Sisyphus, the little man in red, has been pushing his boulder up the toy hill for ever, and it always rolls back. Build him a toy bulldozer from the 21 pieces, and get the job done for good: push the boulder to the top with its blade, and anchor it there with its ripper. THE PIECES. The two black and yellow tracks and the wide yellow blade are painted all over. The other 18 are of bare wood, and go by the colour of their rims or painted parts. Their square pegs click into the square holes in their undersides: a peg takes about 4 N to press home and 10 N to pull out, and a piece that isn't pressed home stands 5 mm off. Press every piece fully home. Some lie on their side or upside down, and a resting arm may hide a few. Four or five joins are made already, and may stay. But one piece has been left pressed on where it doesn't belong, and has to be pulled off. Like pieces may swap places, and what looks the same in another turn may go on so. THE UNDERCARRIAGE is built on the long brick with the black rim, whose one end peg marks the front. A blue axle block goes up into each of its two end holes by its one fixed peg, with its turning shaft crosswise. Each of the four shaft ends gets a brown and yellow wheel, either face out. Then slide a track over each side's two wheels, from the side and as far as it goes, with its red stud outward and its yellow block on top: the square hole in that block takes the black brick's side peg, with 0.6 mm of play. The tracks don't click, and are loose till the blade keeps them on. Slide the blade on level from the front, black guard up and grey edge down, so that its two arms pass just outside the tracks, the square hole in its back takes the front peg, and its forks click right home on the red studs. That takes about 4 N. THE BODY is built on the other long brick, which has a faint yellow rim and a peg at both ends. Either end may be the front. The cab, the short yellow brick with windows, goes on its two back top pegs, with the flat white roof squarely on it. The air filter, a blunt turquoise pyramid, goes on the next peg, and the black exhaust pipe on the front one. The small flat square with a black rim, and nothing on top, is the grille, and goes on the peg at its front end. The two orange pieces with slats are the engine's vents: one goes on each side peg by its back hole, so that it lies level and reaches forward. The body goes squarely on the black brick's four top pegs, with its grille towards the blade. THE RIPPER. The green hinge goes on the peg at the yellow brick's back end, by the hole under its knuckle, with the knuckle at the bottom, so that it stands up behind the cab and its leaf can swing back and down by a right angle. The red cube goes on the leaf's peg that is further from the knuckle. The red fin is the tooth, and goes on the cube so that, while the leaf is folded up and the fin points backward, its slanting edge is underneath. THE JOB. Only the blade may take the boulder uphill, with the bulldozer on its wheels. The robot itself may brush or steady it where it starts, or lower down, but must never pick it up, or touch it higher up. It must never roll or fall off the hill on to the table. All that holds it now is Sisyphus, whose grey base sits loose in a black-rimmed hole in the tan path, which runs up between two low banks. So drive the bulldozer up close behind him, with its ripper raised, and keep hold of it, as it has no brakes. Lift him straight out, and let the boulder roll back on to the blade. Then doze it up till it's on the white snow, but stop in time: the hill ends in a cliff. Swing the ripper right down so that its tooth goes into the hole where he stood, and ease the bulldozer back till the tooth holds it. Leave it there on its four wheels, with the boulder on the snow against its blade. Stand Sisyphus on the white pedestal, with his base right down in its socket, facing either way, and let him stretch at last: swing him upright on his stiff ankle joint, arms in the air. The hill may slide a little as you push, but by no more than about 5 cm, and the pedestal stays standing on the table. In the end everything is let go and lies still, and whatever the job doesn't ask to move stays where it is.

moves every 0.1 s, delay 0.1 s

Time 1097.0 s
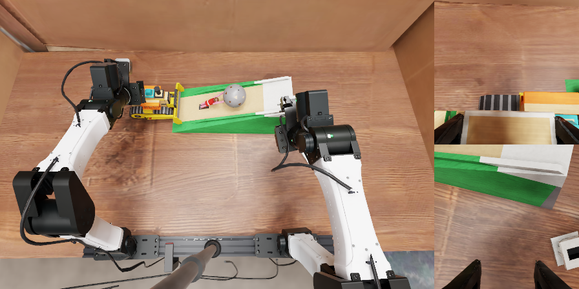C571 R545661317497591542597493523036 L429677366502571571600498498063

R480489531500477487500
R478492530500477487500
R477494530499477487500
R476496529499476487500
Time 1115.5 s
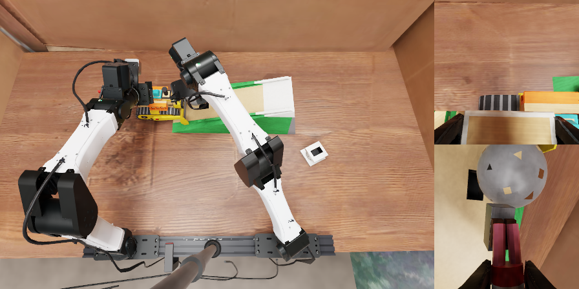C571 R491673361508590543476460589022 L435677365502571570600499498063

R532469492505520507490 L502500500
R539470490505524508490
R540472490505526509490
R540476487505527508490
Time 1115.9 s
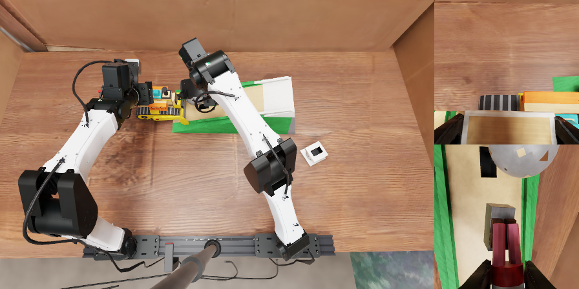C571 R500670356512591539493461592022 L435677365502571570600499498063

R540478485505527508490
R539480482505528508490
R539480481505528508490
R539482480506529507490
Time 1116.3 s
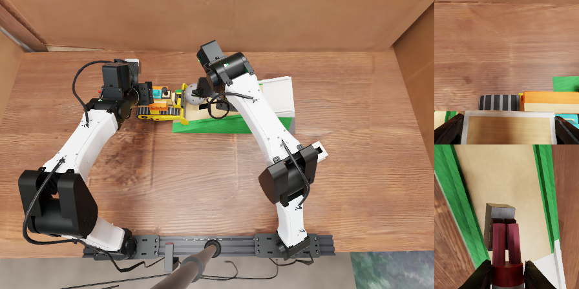C571 R513668349517592534519463591022 L435677365502571570600499498063

R539484478506529507490
R527486486506522505490
R526487486506521505490
R529490481505523504490
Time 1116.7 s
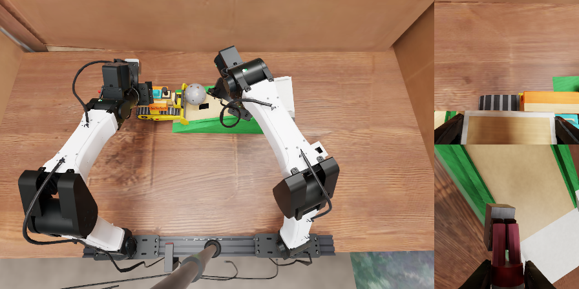C571 R523667341521593530542464584022 L435677365502571570600499498063

R525490484505519504490
R526489483506521504490
R529491478506523504490
R525492482506519503490
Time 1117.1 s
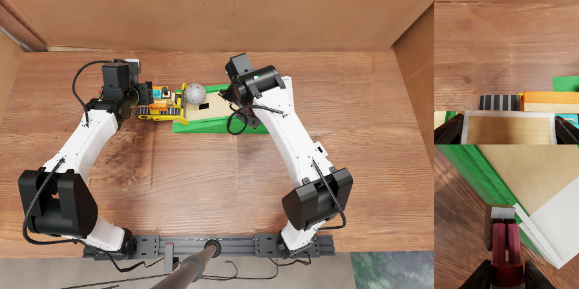C571 R530667334524594525557466574022 L435677365502571570600499498063

R525493481506521503490
R526495477506523503490
R524496481505520502490
R525496480506521502490
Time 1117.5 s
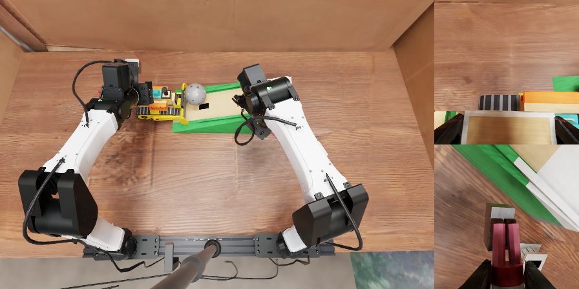C571 R537668325526594521571467562022 L435677365502571570600499498063

R526498476506523502490
R523498480505520501490
R522499487506522501490
R523502491505525500490
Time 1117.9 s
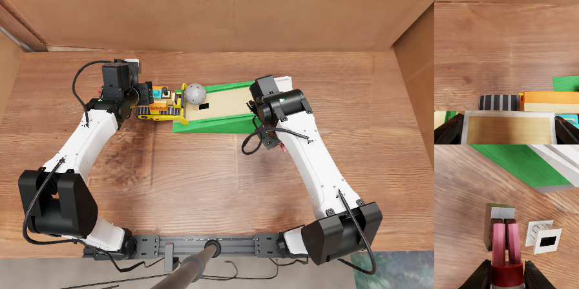C571 R544670317528595517582467547022 L435677365502571570600499497063

R526504497505529500490
R526502503505530500490
R526502507505530500490
R525504509505530499490
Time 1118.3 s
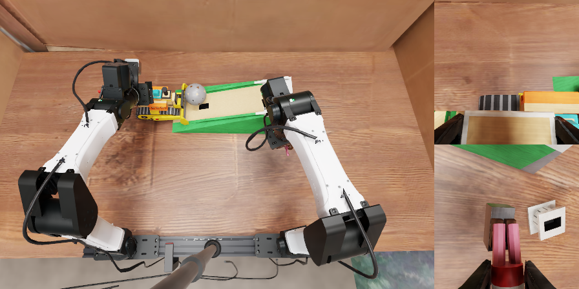C571 R550672316530595512592468523022 L435677365502571570600499497063

R524503510505530499490
R524501510506530499490
R525499510507530498490
R525500509507530498490
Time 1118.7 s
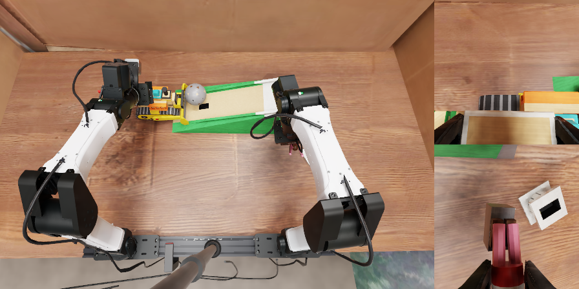C571 R557675316531595503595469496022 L435677365502571570600499497063

R525501507506530497490
R525501507505530497490
R525501506505529496490
R526501507506529496490
